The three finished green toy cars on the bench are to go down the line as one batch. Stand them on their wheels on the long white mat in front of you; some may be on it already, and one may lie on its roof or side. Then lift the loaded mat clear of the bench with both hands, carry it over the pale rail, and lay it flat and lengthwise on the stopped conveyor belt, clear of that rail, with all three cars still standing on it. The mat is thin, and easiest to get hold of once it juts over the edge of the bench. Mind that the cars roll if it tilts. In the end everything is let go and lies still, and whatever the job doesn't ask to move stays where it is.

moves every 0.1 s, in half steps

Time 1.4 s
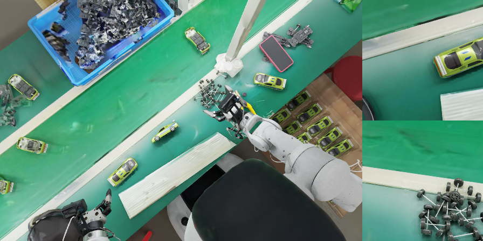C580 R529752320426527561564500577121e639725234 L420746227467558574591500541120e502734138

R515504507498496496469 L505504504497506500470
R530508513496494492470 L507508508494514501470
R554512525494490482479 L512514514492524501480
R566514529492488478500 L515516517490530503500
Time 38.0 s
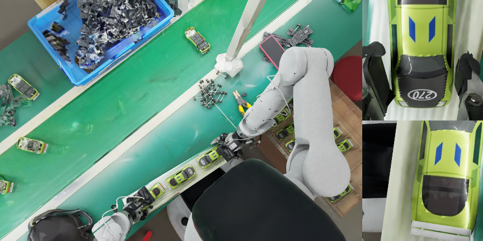C580 R543791262448565444436513575116e586675323 L464791216538586533566500425058e432677142

R517508491498500493500 L500500500500500500485
R517508491498500493500 L498500499500500500485
R519508492499498494500
R519508492499498494500
R519508492499498494500
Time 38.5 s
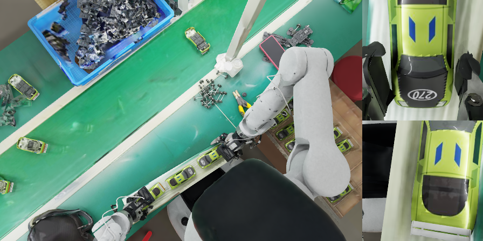C580 R543791262448565444436513575115e586675323 L464791216538586533566500425058e432677142

R518508494498500493500
R518508494498500493500
R519508492499498494500
R519508492499498494500
R518508494499498494500
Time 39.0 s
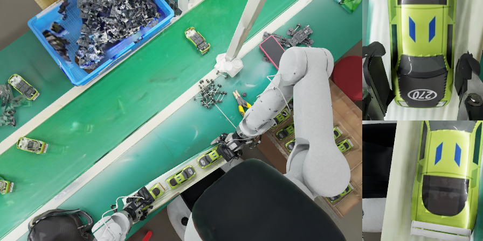C580 R543791262448565444436513575115e586675323 L464791216538586533566500425058e432677142

R516508492498500493500
R516508492498500493500
R518508494499498494500 L502496501500506500490
R519508492499498494500 L504492501500514500490
R519508492499498494500 L508496503500518500490
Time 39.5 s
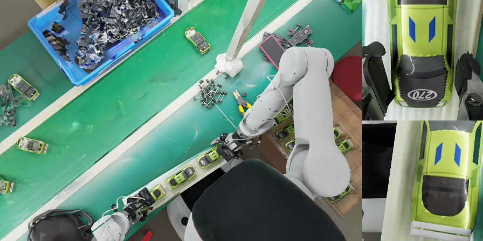C580 R543791262448565444436513575115e586675323 L465790215540587530561500421058e432677143

R518508494499498494500 L507502508503518500490
R518508494499500494500 L502502507503510500490
R518508494499500494500 L499500504
R518508494499498494500 L499498504
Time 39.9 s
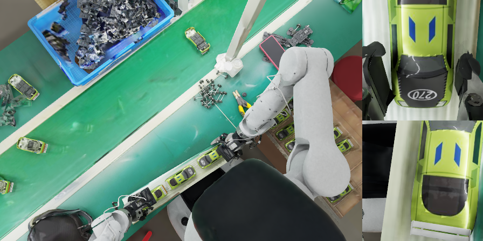C580 R543791262448565444436513575115e586675323 L465791215542586528556500417058e431678144

R516508492498498493500 L499498504
R516508492498498493500
R518508494499498494500
R518508494
R518508494
R516508492
R516508492
R518508494
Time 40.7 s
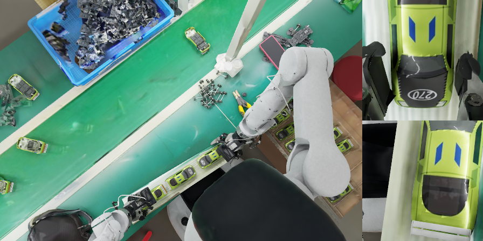C580 R543791262448565444435513575116e586675323 L465791216542586529556500417058e431678145

R518508494 L500500500500500500540
R516508492 L500500500500500500540
R516508492 L500500500500500500540
R518508494 L500500500500500500527
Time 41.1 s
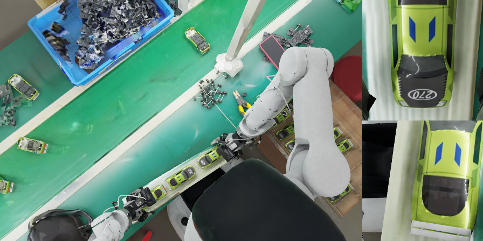C580 R543791262448565444435513575116e586675323 L465790216542586529556500417102e431678145

R518508494 L500500500500500500514
R516508492 L500500500500500500506
R516508492
R518508494
R518508494
R516508492
R516508492
R518508494 L491486495499500494500
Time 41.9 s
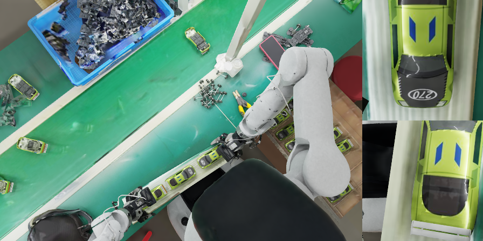C580 R543791262448565444435513575116e586675323 L465790216543586528556500417112e431678145

R518508494 L481472492498500486500
R516508492 L461472498500496477500
R516508492 L451476504499494472500
R518508494 L444490510499496469500
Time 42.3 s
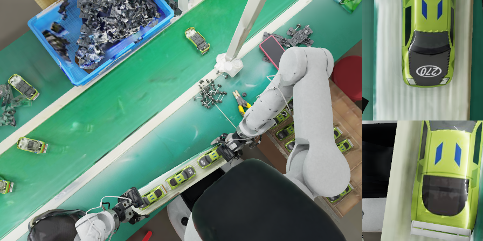C580 R543791262448565444435513575116e586675323 L459784216558576529556489418112e431677145

R518508494 L445496515499496469500
R516508492 L457514509497496475500
R516508492 L469526504498496480500
R518508494 L492532494496498489500
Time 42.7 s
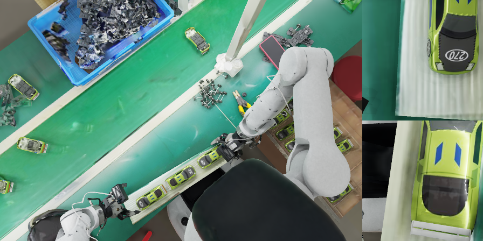C580 R543791262448565444435513575116e586675323 L452785219569565531555480419112e428681155

R518508494 L501534486
R516508492 L508522486
R516508492 L508514486e496494512
R518508494 L510510485e497490510
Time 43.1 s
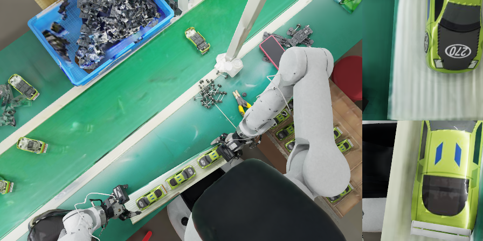C580 R543791262448565444435513575116e586675323 L453789217570565531555479420112e428683157

R518508494 L510506485
R516508492 L509504489
R516508492 L507506488
R518508494 L507508485
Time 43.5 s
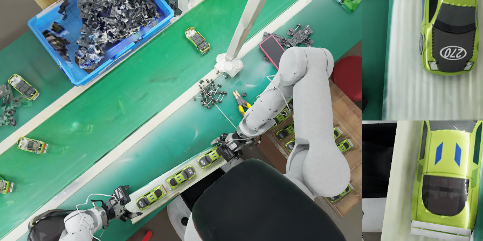C580 R543791262448565444435513575116e586675323 L454790217570565531555479419112e427682158

R518508494 L509508482
R516508492 L512510479
R516508492 L509510482e498494506
R518508494 L508510483e498494509
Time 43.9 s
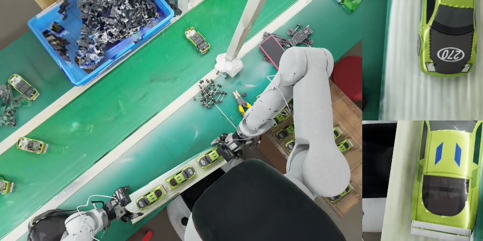C580 R543791262448565444435513575116e586675323 L455790216569564532556480420113e427682157

R518508494 L506510482
R516508492 L506508482
R516508492 L506508482
R518508494 L506510482
R518508494 L505510484
R516508492 L505510484
R516508492 L510512477
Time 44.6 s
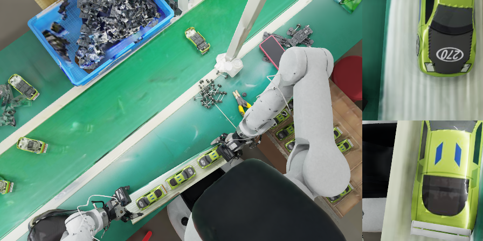C580 R543791262448565444435513575116e586675323 L455790216569565532556480419113e427681158

R518508494 L517514472
R518508494 L520516468
R516508492 L521516463
R516508492 L521514460
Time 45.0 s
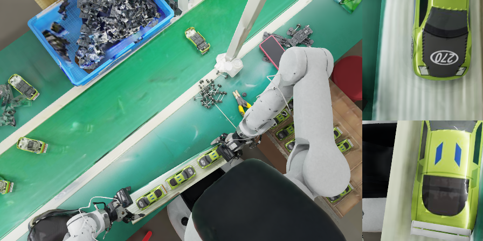C580 R543791262448565444435513575116e586675323 L457790215569564533556481419113e428681156

R518508494499500494500 L522514459493500499500
R518508494 L521514460493498499500
R516508492499500494500 L522514459494498498500
R516508492499500494500 L523514457494500498500
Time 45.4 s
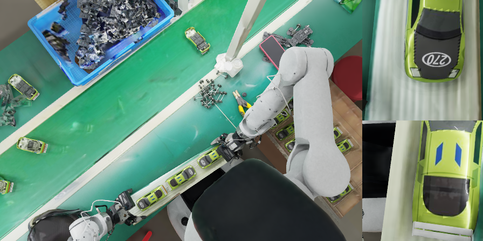C580 R543791262448565444436513575115e586675323 L458790213568564535558482420114e428680154

R518508494498498493500 L525514456491500498500
R518508494498498493500 L525514456491500498500
R518508494 L525512456491500498500
R516508492 L522512459492502497500
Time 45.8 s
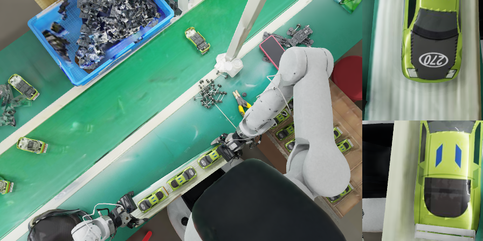C580 R543791262448565444436514575115e586675323 L460790211567565536559483421115e429680151

R516508492 L521512460492502497500e500496500
R517508495 L521512460492500497500
R518508494 L522512459490502497500
R518508494 L518512464491502498500
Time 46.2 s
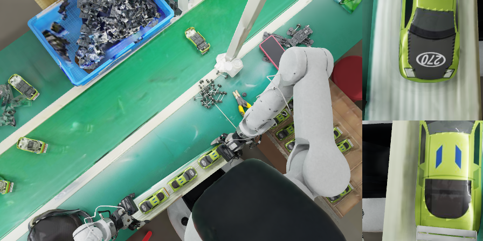C580 R543791262448565444436514575115e586675323 L461790209567564537560482422115e429679151

R517508495 L515512468491502498500
R517508495 L513512470491502498500
R518508494 L513512470491502498500
R516508492 L513512470492502497500
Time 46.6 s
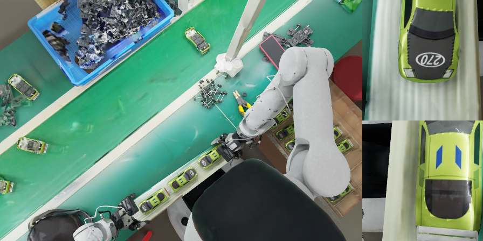C580 R543791262448565444436514575115e586675323 L462790209567564537560482422115e429679150

R517508495 L512512471492502497500
R517508495 L512512471491502498500
R518508494 L512512471493504499500
R518508494 L512512471493504499500
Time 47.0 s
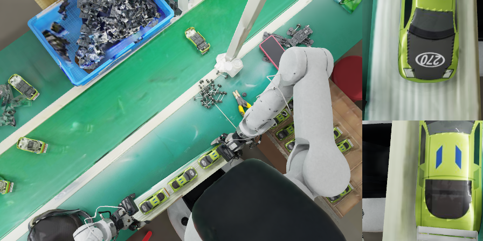C580 R543791262448565444436514575115e586675323 L462790209567564537560482422115e429679150

R517508495 L512512471494502498500
R517508495 L512512471492502497500
R516508492 L512512471491502498500
R516508492 L512512471491502498500
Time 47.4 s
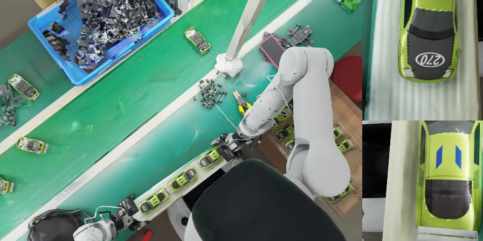C580 R543791262448565444436514575115e586675323 L462790209567564537560482422115e429679150

R517508495 L512512471493504499500
R517508495 L512512471493504499500
R517508495 L512512471493502499500
R518508494 L511512473492502497500
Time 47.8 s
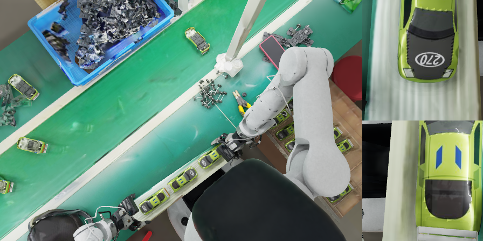C580 R543791262448565444436514575115e586675323 L462790209567564537560482422115e429679150

R518508494 L511512473492502497500
R517508495 L511512473493502499500
R517508495 L511514473493502499500
R518508494 L511512473493502499500
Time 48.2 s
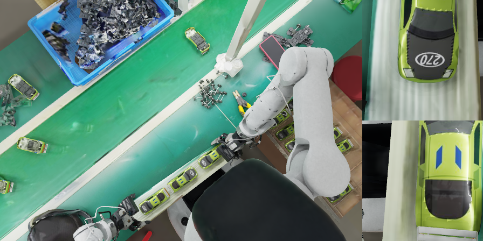C580 R543791262448565444436514575115e586675323 L462790209567564537560482422115e429679150

R515508494 L511512473491502498500
R517508495 L511512473491502498500
R517508495 L511512473494504498500
R518508494 L511514473493504499500
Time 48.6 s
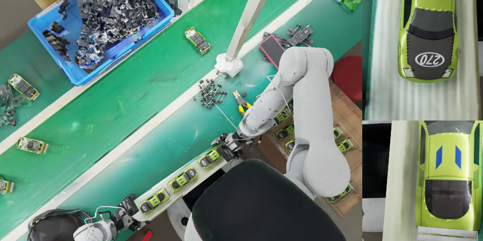C580 R543791262449565444436514575115e586675323 L462790209567564537560482422115e429679150

R518508494 L511514473493502499500
R517508495 L511512473493502499500
R517508495 L511512473493502499500
R517508495 L511512473493502499500
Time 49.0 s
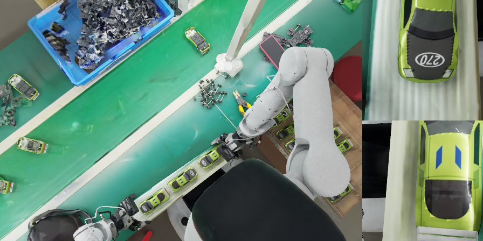C580 R543791262449565444436514575115e586675323 L462790209567564537560482422115e429679150

R516508492 L511512473493504499500
R518508494 L511512473492504497500
R517508495 L511512473492502497500
R517508495 L511514473493502499500
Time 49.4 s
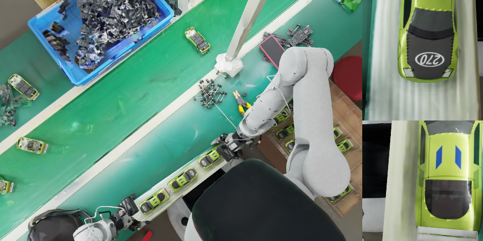C580 R543791262449565444436514575115e586675323 L462790209568564536560481422115e429679150

R517508495 L511514473493502499500
R518508494 L511514473493502499500
R518508494 L511512473493502499500
R518508494 L515512468493502499500
R518508494 L518512464493500499500
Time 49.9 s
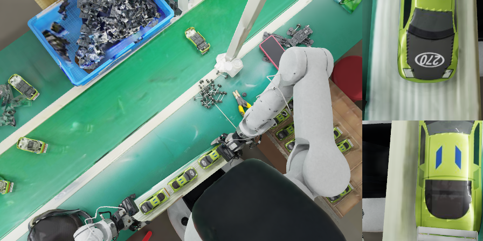C580 R543791262449565444436514575115e586675323 L462790208567565537560482422115e429679150

R519508492 L521512460492498497500
R519508492 L522512459492498497500
R519508492 L523512457491498498500
R519508492 L526512457491500498500
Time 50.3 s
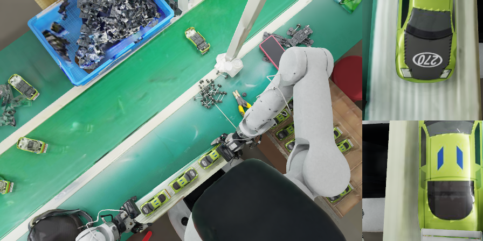C580 R543791262449565444436514575115e586675323 L464790206566565539562482424115e430678147

R519508492 L521512463492500497500
R519508492 L521512463492500497500
R520508490 L524512460492500497500
R520508490 L525512459492500497500
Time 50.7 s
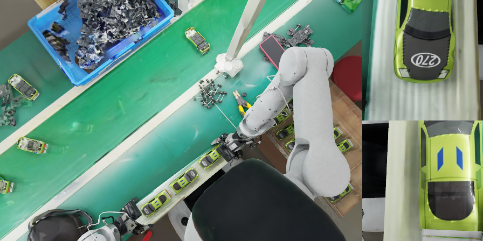C580 R543791262449565444436514575115e586675323 L465790205565564540563483425115e430678146

R520508490 L523512457491500495500
R520508490 L523512457490500497500
R520508490 L523512457491500498500
R519508492 L522512462492502497500
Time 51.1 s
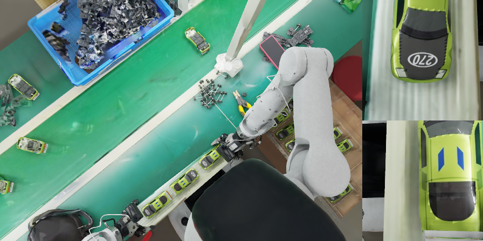C580 R543791261449565444435514575115e586675323 L466790204564564541565483426115e431677144

R519508492e490504500 L517512465492502497500
R519508492e490504500 L516512467490502497500
R519508492 L516512470490502497500
R519508492 L515512468491504498500
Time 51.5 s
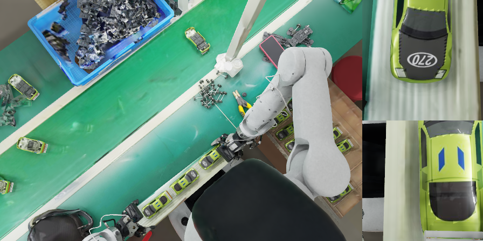C580 R543791261449565444435514575115e585675323 L466790203564564541565482426115e431677144

R519508492 L516512467492504497500
R519508492 L516512467492504497500
R519508492 L515512468492502497500
R519508492 L516512470491502498500
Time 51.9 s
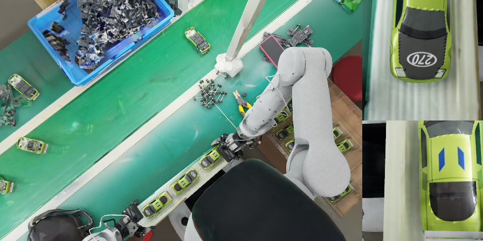C580 R543791261449565444435514575115e585675323 L466790203565564541565482426115e431677144

R519508492 L516512470491502498500
R519508492 L515512468491502498500
R519508492 L515512468492504497500
R519508492 L515512468492504497500
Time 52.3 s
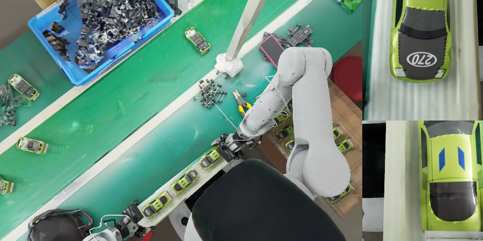C580 R543791261449565444435514575115e585675323 L466790203565564541565483426115e431677143

R519508492 L515512468491502495500
R519508492 L516512470490502497500
R519508492 L516512470491502498500
R519508492 L515512468491504498500
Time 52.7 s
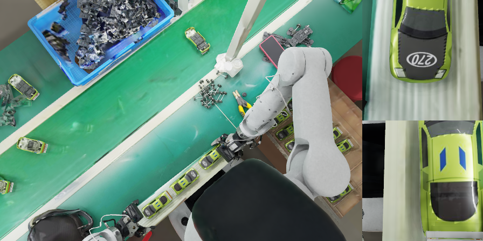C580 R543791261449565444435514575115e585675323 L466790203565564541565482426115e431677144

R519508492 L515512468492504497500
R519508492 L515512468492504497500
R519508492 L516512470491502498500
R519508492 L516512470491502498500
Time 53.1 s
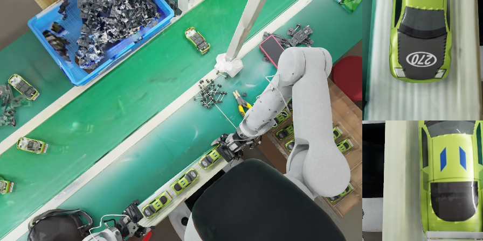C580 R543791261449565444435514575115e585675323 L466790203565564541565482426115e431677144

R519508492 L515512468492502497500
R519508492 L515510468492504497500
R519508492 L515512468491504498500
R519508492 L513512470491502498500
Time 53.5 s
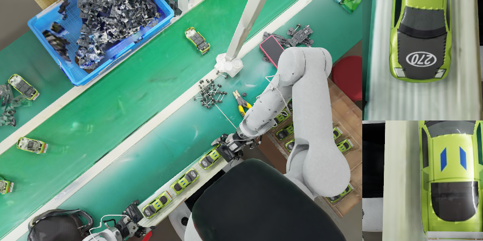C580 R543791261449565444435514575115e585675323 L467790203565564541565482426115e431677144

R519508492 L513512470491502498500
R506502499 L511508476492502497500
R495494506 L509506482492502497500
R489486514504498495500 L504504488492502497500
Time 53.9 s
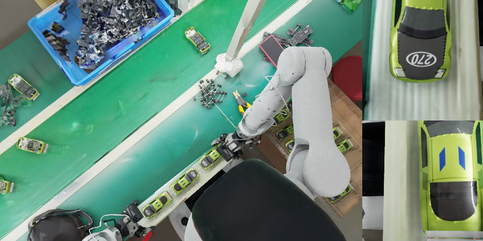C580 R543791261450566443436516575114e585674323 L467790203565564541565481426115e431677144

R484480520508500496500 L501504493493504499500
R489484514507500498500 L502504494496502499500
R489492507515498494500 L498500496
R488496506526496490500 L495494496
